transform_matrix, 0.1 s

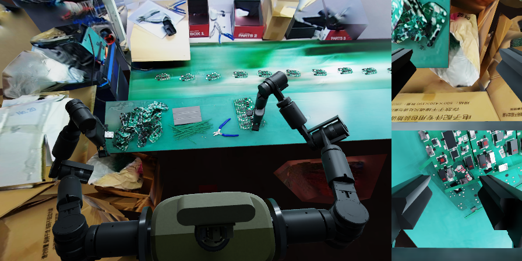R 509 -301 38, 4 -13 -99, 96 -26 8, 50. L 397 419 121, -6 -1 -100, -100 -6 6, 78. Camera -8 44 1184, 40 -3 -92, -6 -100 0
right matrix: 0.268 0.962 0.043 0.509 0.956 -0.260 -0.135 -0.301 -0.118 0.077 -0.990 0.038; gripper: 0.050
left matrix: 0.060 -0.997 -0.057 0.397 -0.998 -0.059 -0.012 0.419 0.009 0.058 -0.998 0.121; gripper: 0.078

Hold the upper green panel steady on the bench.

right matrix: 0.269 0.962 0.043 0.509 0.956 -0.261 -0.134 -0.301 -0.117 0.077 -0.990 0.035; gripper: 0.052
left matrix: 0.061 -0.996 -0.058 0.397 -0.998 -0.060 -0.012 0.419 0.009 0.059 -0.998 0.120
